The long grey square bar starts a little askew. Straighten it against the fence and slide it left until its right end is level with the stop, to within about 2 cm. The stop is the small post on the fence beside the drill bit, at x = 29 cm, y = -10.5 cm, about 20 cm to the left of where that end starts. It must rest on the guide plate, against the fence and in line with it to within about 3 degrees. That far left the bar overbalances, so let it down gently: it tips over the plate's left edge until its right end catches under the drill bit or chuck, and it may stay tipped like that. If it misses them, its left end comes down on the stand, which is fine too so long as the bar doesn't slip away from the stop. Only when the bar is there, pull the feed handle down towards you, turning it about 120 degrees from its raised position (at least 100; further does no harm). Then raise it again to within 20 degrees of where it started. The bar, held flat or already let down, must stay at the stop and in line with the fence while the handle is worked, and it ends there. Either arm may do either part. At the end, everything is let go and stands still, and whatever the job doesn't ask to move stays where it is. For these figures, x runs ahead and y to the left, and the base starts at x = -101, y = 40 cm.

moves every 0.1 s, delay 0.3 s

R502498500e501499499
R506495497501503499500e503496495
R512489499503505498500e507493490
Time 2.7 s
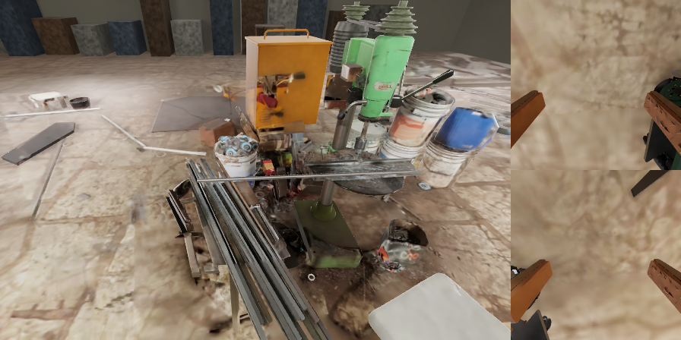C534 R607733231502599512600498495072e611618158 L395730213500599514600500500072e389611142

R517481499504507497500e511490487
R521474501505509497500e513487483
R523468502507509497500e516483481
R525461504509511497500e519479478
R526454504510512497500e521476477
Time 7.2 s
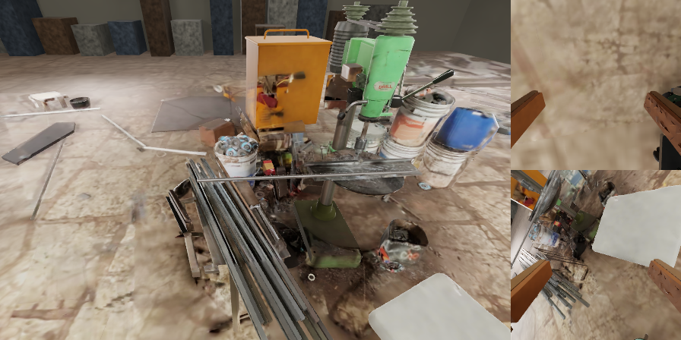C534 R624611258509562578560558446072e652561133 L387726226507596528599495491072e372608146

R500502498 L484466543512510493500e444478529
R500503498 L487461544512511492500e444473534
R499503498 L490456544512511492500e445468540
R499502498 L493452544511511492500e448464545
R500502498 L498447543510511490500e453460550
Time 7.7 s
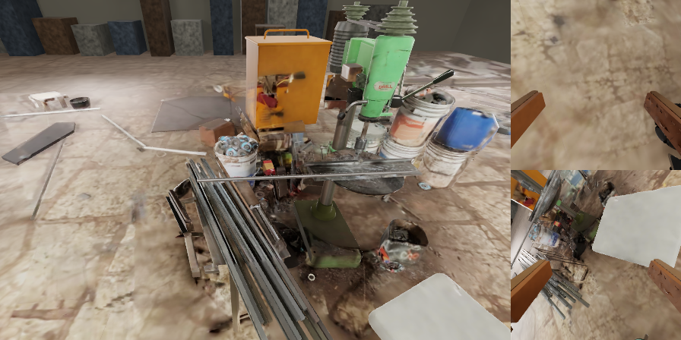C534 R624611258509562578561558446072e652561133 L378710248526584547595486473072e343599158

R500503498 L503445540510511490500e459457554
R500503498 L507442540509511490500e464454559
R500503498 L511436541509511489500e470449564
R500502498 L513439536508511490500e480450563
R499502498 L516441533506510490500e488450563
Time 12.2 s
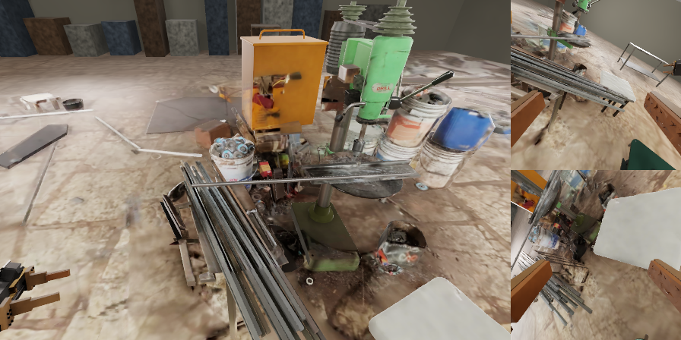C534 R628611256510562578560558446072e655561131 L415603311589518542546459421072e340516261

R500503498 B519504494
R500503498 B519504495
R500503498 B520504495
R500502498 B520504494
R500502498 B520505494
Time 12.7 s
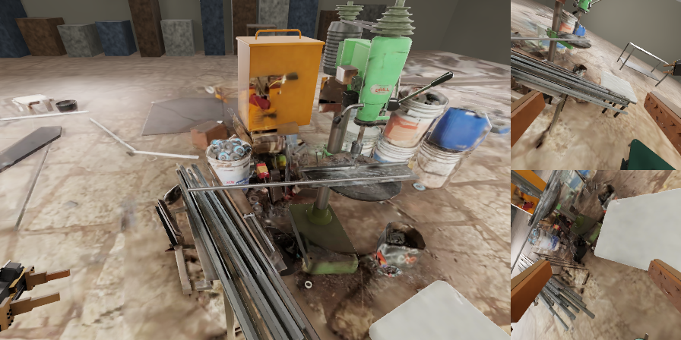C534 R626611257510562577560558445072e653561132 L414604314589518541545459421072e339517264

R499503498 B519505494
R500503498 B519505494
R500503498 B519504494
R500503498 B519504494
R500502498 B519504494
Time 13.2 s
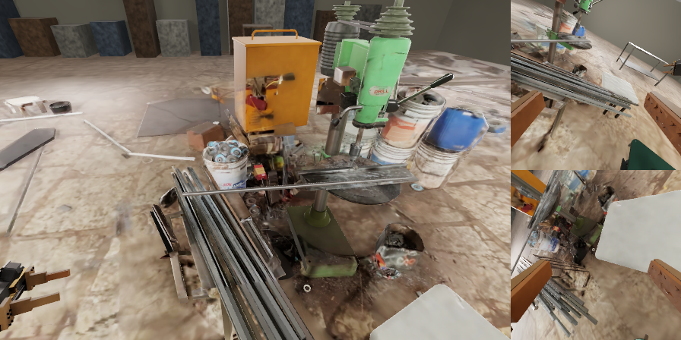C535 R625614256511562577560558445072e651564130 L414607314589518541545459420072e338520264

R500503498 B519504494
R499503498 B519504494
R499502498 B519505494
R500502498 B519505495
R500503498 B519505495
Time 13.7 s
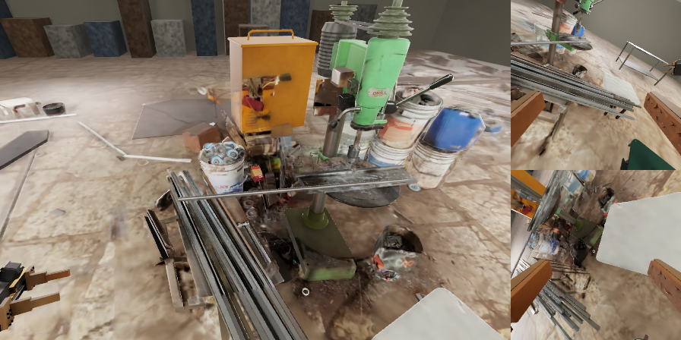C534 R630617261510562578560558446072e658567136 L418609316589518542546459421072e343522265

R500503498 B519504494
R500502498 B519504494
R499503498 B519504494
R499503498 B519504494
R500503498 B519505494
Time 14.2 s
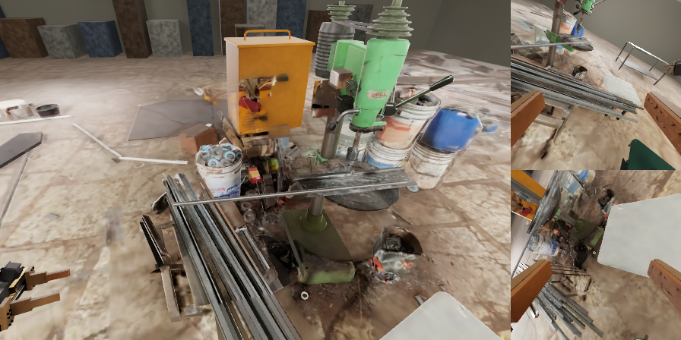C535 R628613258510562578560558446072e655563133 L415605313589518542546459421072e340518263

R500503498 B519505494
R500502498 B519505494
R500502498 B519504494
R500503498 B519504494
R500503498 B519504494
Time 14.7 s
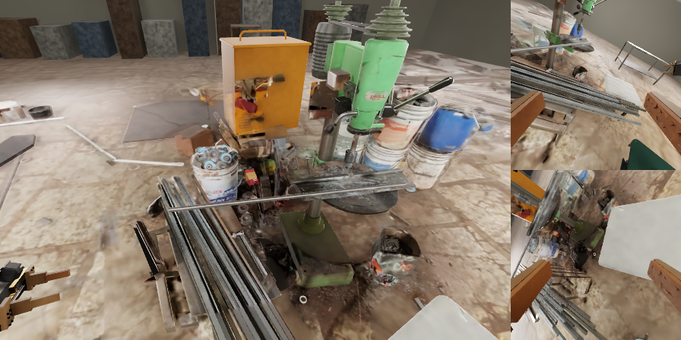C535 R628614256509562578560558446072e655564131 L415607311589518542546459421072e341520261

R499503498 B520505494
R499502498 B520505494
R500502498 B520505494
R500503498 B519504494
R500503498 B519504495
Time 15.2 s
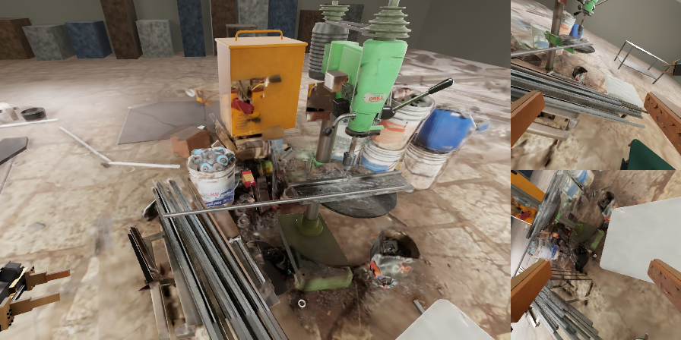C534 R626612255510562578560558446072e654562129 L414604310589518542546459421072e339517259

R500503498 B519504495
R500503498 B519505494
R500502498 B519505494
R499502498 B519505494
R499503499 B519504494
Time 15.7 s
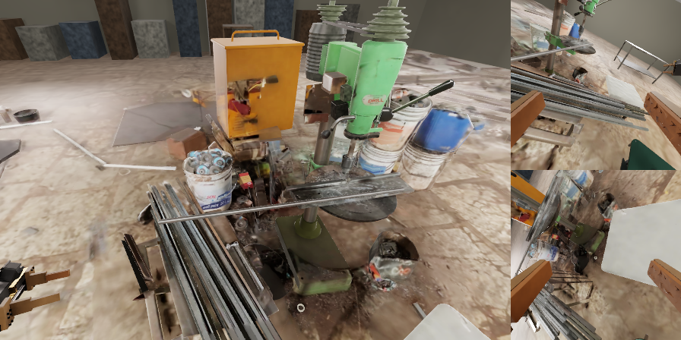C535 R625614254510562578560558445072e652564128 L413607310589518541545459421072e338520261

R500503498 B519504494
R500503498 B519504494
R500503498 B519504494
R500502498 B519505495
R500502498 B519505495
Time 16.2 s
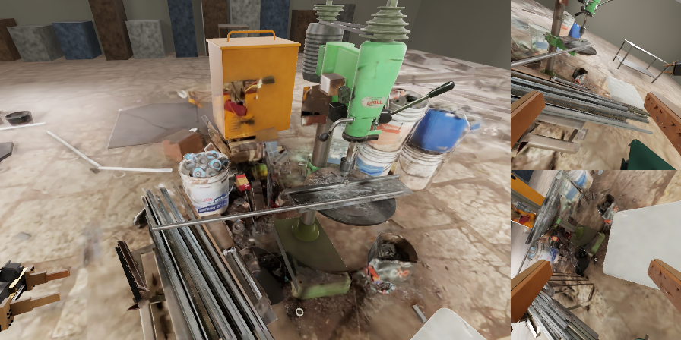C534 R627613256510562578560558445072e654563130 L415606312589518541545459421072e340518262

R500503498 B519505494
R500503498 B519505494
R499503498 B519504494
R499502498 B519504494
R500502498 B519504494
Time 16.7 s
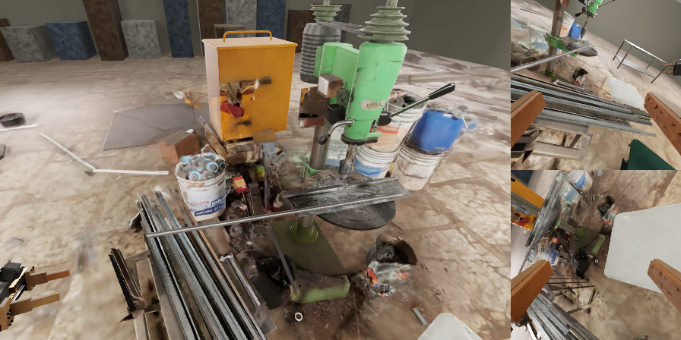C535 R627614260510562578560558446072e654564135 L414607316589518542546459421072e339520265

R500503498 B519504494
R500503498 B519504494
R500503498 B519505494
R500503498 B519505494
R500503498 B519505494
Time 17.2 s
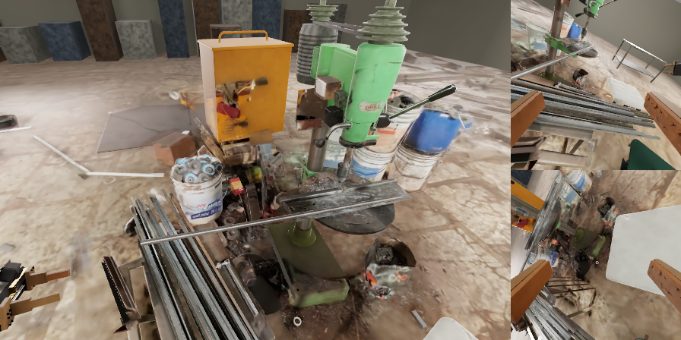C535 R628614258510562578560558446072e656565132 L416607312589518542546459421072e341520262

R499502498 B519504494
R499502498 B519504494
R500503498 B519504494
R500503498 B519504495
R500503498 B519504495
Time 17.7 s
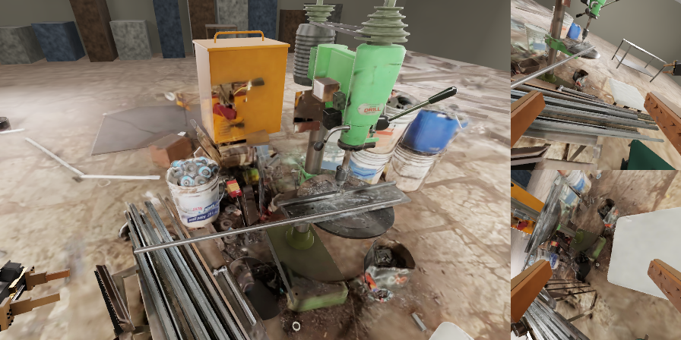C534 R626614257510562578560558446072e654565132 L414607313589518542546459421072e339520263

R500503498 B519504494
R500502498 B519504494
R500502498 B519504494
R499503498 B519504494
R499503498 B519504494
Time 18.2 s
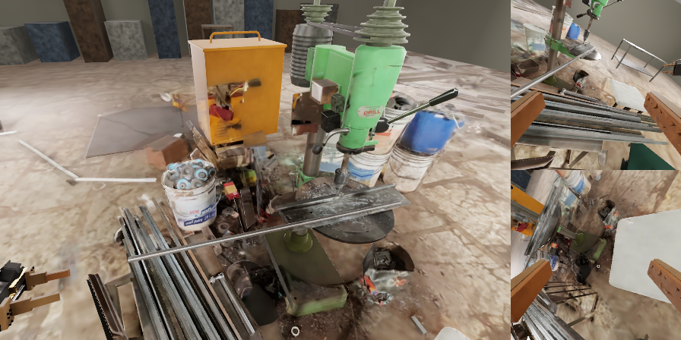C535 R629614257510562578560558446072e657565131 L417607312589518542546459421072e342520261

R500502498 B519504494
R500503498 B519504494
R500503498 B519504494
R500502498 B519504495
R500503498 B519504495
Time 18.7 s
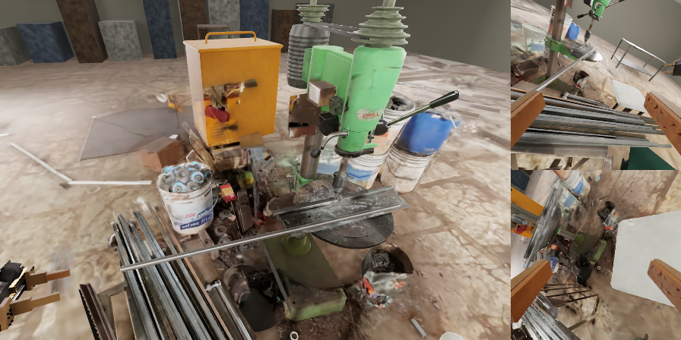C534 R627614253510562578560558445072e654564128 L415606309589518542545459421072e340519259

R500503498 B519504495
R499503498 B519503494
R499503498 B519503494
R500502498 B519503494
R500502498 B520503494
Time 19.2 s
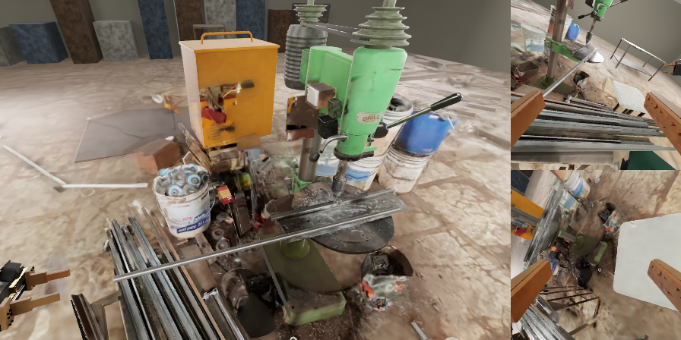C535 R630615259509562578561558446072e658565134 L417607313589518542546459421072e343520262

R500503498 B520503494
R500503498 B520503494
R500503498 B520503494
R499502498 B519502494
R499502498 B519502494
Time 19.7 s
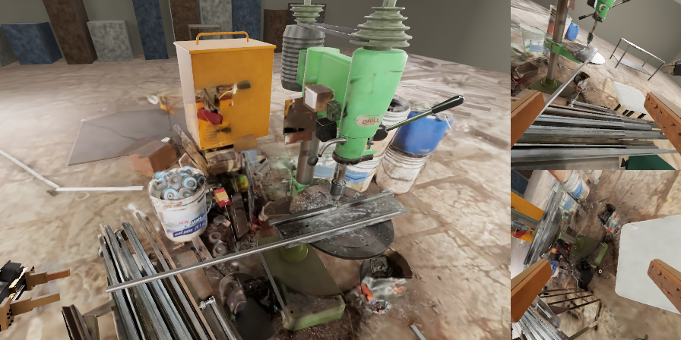C535 R629616252510562578560558445072e656566126 L417609308589518542545459421072e342522258

R500503498 B519502494
R500503498 B515502496
R500503498 B510501498
R500502498 B505500499
R500502498
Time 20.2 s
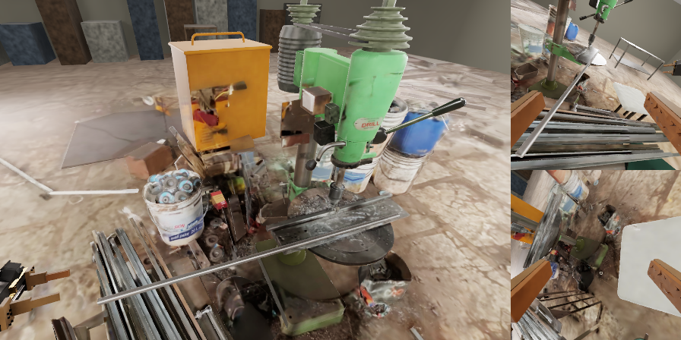C534 R623616259510562578560558445072e650566134 L411608315589518542545459421072e336521265

R500503498
R499503498
R499503498 L503503502500502502500e503500503
R500502499 L511512506499507507500e512497510
R500502498 L521522512498512515500e525493519
R500503498 L530529519498514521500e538489525
R500503498 L538531528499515525500e548490529
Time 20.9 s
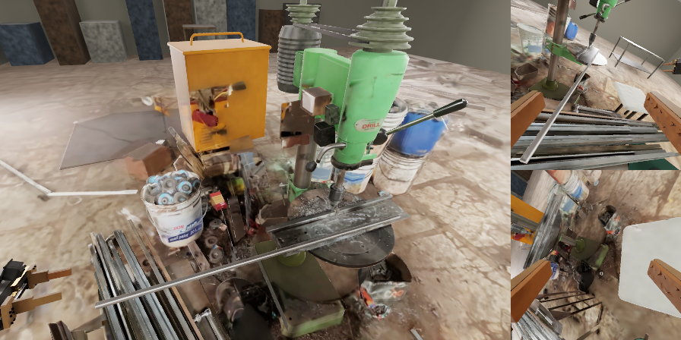C535 R628615253510562578560558446072e655565128 L417609310589521540545461420072e343520260

R500502498 L547530536501514527500e556493530
R500503498 L556523540504511524500e560497527
R500503498 L566514541507509521500e561500524
R500502497 L570506536509506516500e556504518
R500502498 L568500529509504511500e549505513
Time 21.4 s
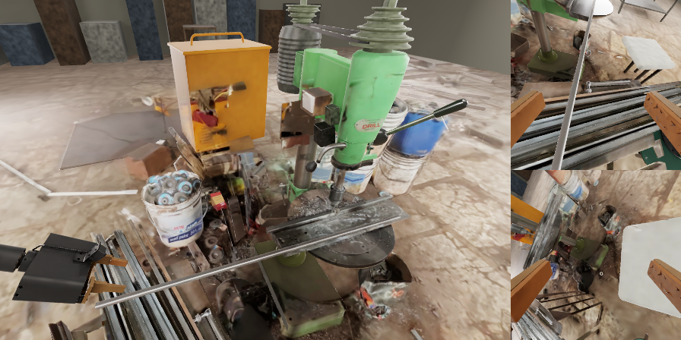C535 R628615253510562578560558446072e655566128 L436625325578559518538477410072e365516273

R500503498 L557497519507502507500e538506508
R499503498 L535498510504501503500e522504504
R499503498 L515499501e509502502
R500502498 L502500500
R500502498
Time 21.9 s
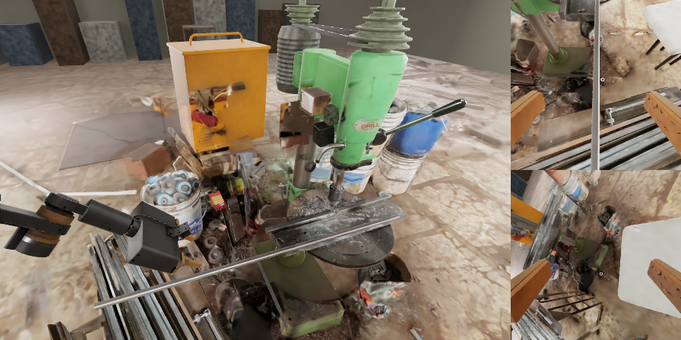C534 R630613260510562578560558446072e657563135 L470624347563574522534499406072e392515287

R500503498
R500503498
R500502499
R499502499
R499502498
R499503498
R500503498
R500502498
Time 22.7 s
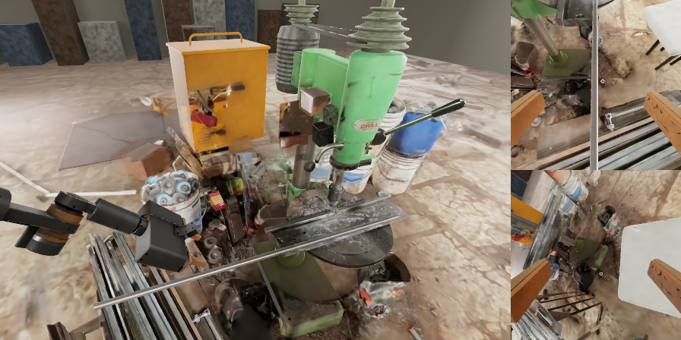C534 R630613260510562578560558446072e657563135 L472624348563574522534500406072e394515287

R500503498
R499503498
R499502499
R500502499
R500503498
R499503498
R500502498
R500502498
R499503498 L502508504e505506502
R499503499 L509525512500499501500e517523508
R500502499 L519544518e530541512
R500502498 L530556515e539554511
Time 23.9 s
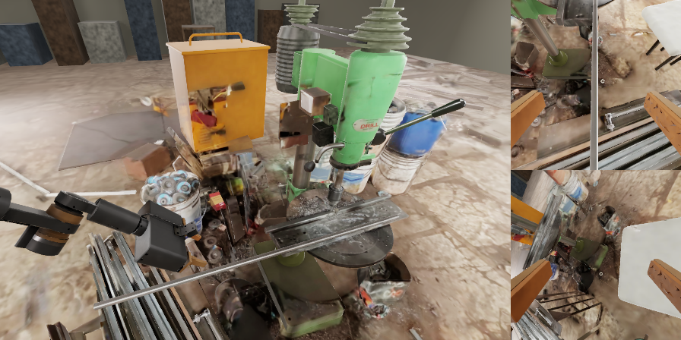C534 R630613260510562578560558446072e657563135 L472624348563574523534500406072e395517288

R500503498 L537555510e540558506
R499503498 L538546501e534551501
R499502498 L527529497500501499500e522533499
R500502498 L511512497e509514499
R500502498 L502503499
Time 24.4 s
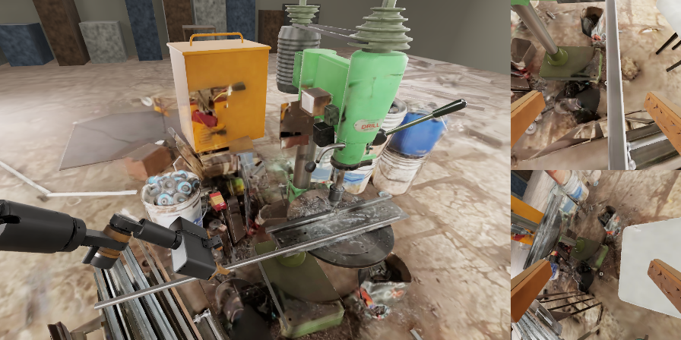C535 R628615253510562578560558446072e655566128 L483650350562575524535500406072e408540285

R500503498
R500503498
R500503498
R499503498
R499502498
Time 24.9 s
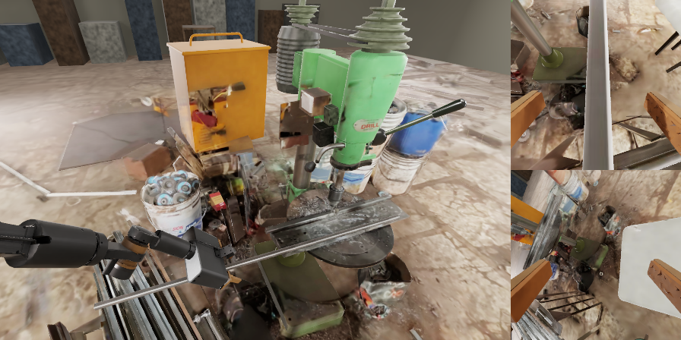C534 R630613260510562578560558446072e657563135 L491653355563574523534500406072e415545292

R500502498
R500503498
R500503498
R500502498
R499502498
R499502499
R500503499
R500503498
R500502498
R500502498
R500503498 L500500500500500500460
R500503498 L500500500500500500460
R500502498 L500500500500500500460
R499502498 L500500500499500500460
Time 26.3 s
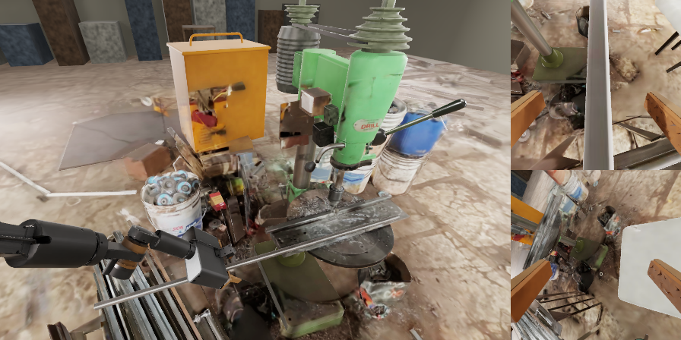C534 R630613260510562578560558446072e657563135 L491653355563574523534500406072e415545292

R499503498 L500500500500500500461
R500503498 L500500500500500500472
R500502498 L500500500500500500483
R500502498 L500500500500500500491
R500503498 L500500500500500500491
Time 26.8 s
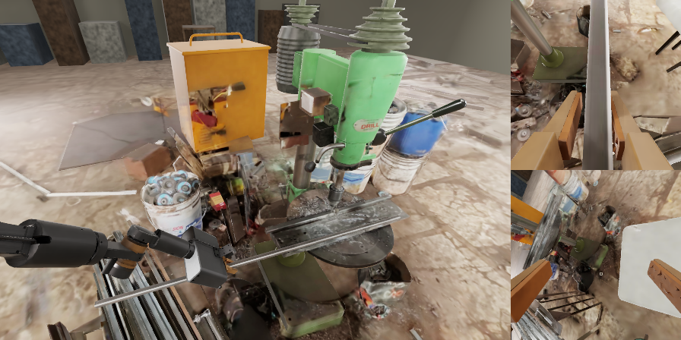C534 R630613260510562578560558446072e657563135 L490653355563574523534500406013e415545292

R499503498 L500500500500500500492
R499502498
R500502498
R500503498
R500503498
R500503499
R499503499
R499502498
R500502498
R500503498
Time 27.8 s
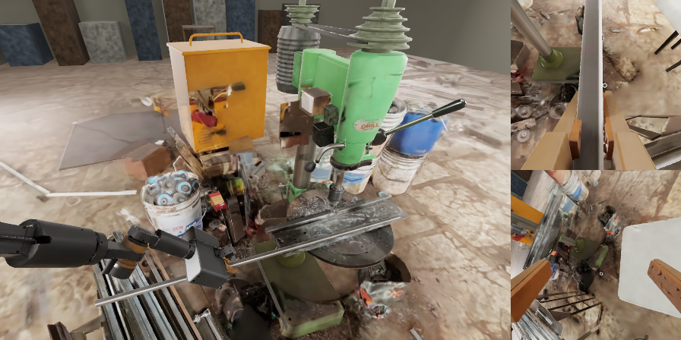C534 R630613260510562578560558446072e657563135 L490653355563574522533500406009e415545292

R500503498
R500502498
R500502498
R499503498
R499503498
R500502498
R500502498
R500503498
R500503498499500500482 L494500500
R500502498499500501482 L488499500
R499502498499501501490 L486499500
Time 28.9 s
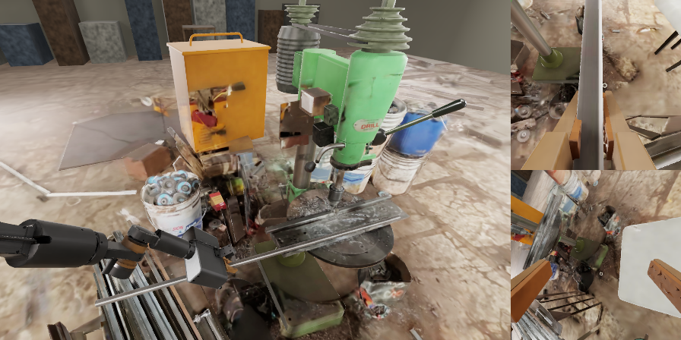C534 R630613260510562578560558446072e657563135 L490653355563574522533500406009e415545292

R500503498 L486499500
R499502499 L486498501500499500492
R499502499 L486498501
R500503499e505494503 L486498500
R500503498e505493502 L485498500
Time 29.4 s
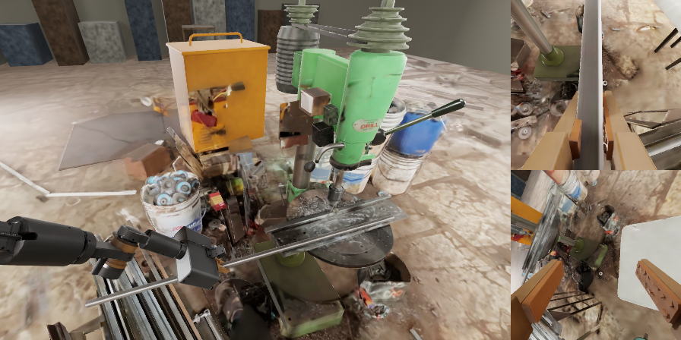C534 R630613260510563577560558445054e657563135 L484653355563574522533500406009e411544292

R499502498 L490499500
R499502498 L491499500
R500503498 L488499500500499500492
R500503498 L486499501
R499502498 L485499501
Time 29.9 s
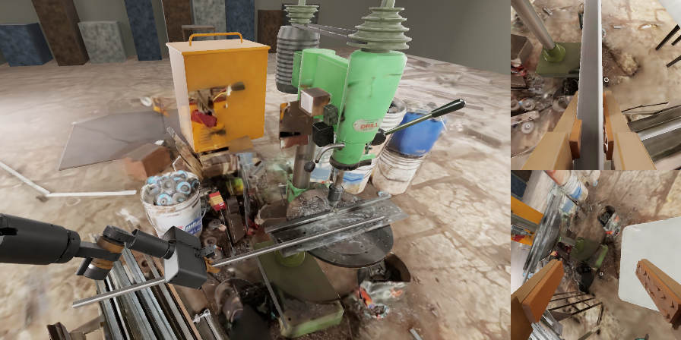C534 R630613260510563577560559445054e659562136 L478652354563575522534500406009e405542292

R499502498 L485499501
R500503499e505495503 L486500500
R500503499e505494503 L486500500
R499502498 L486499500
R500502498 L490499500
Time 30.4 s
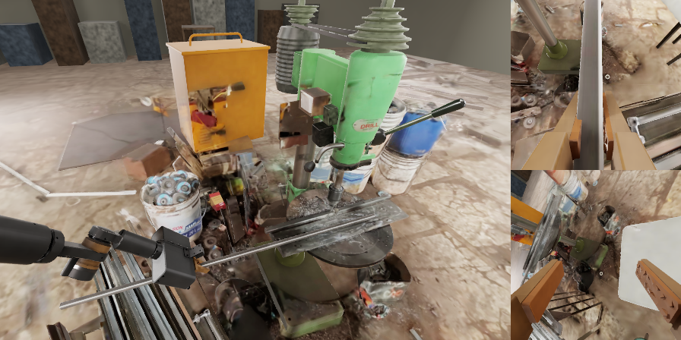C534 R629613260510562578560559445054e659562136 L470652354563575523535500406009e400541292

R500503498 L490499501
R499503498 L488500500500499500492
R499503498 L486500500
R500503499 L486499500
R500502499e505495503 L485499501
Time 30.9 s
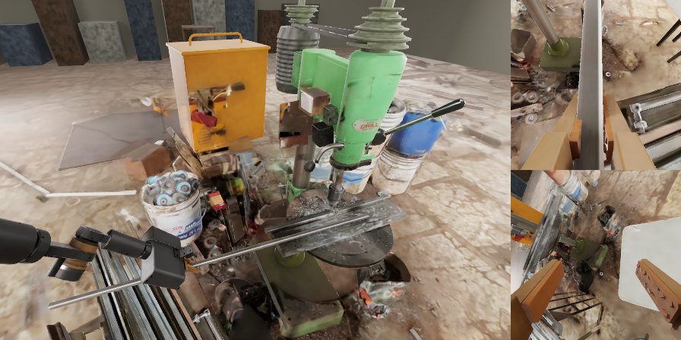C534 R630613260510562577560559445054e660561137 L464652354563575523535500406009e395540292

R500502498e504494502 L485499501
R499503498 L485499500
R499503498 L486499500
R500502498 L491500501
R500502498 L491500500
